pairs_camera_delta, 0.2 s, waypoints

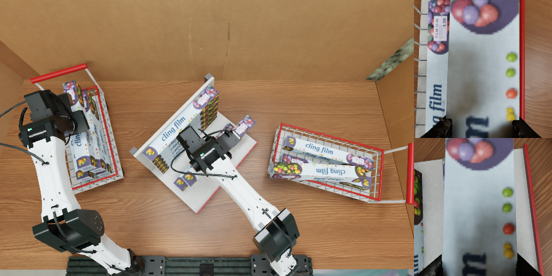R 45 40 857, 30 -11 95, 69 71 -13, 36. L -434 -52 828, -16 -15 98, 94 -31 10, 37. Camera 988, 0 -32 -95

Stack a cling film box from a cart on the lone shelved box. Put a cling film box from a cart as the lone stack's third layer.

R: position x=-26 y=-2 z=-1 rotation rx=+1.3 ry=-2.2 rz=-2.1 grip=-36 | L: position x=+0 y=+0 z=+0 grip=-37
